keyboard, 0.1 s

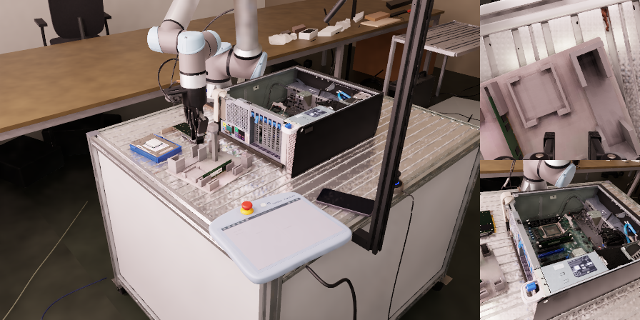R -134 629 1227, 1 100 -2, -47 2 88, 30. Camera 746, 0 50 87, 100 0 0

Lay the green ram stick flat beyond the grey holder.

> d9 s7 q3 x6
